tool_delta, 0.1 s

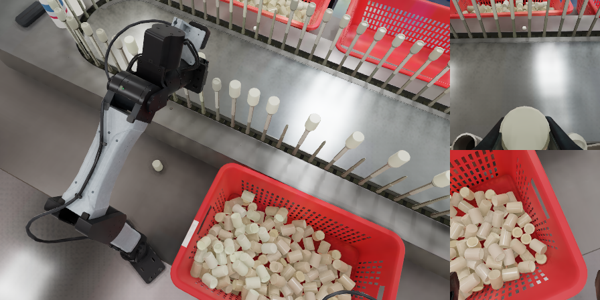R 287 630 -131, 35 87 35, 68 2 -73, 98. L -59 548 450, 36 56 75, 90 1 -44, 27. Camera 937, 0 92 38, 100 0 0

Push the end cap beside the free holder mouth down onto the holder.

R500500500 L498496498499499501489
